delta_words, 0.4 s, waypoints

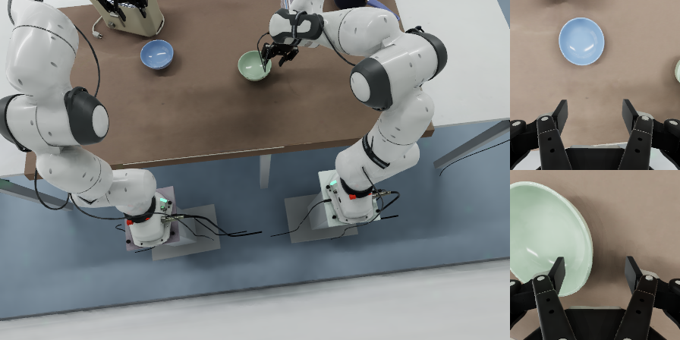R 56 1084 785, -34 94 -7, 92 35 17, 66. L -402 813 772, 10 100 -2, 99 -9 8, 66. Camera 1137, -1 96 29, 100 1 0

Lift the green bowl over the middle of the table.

R left 7 down 8 away 7 tipaway 1 close 42 L close 1
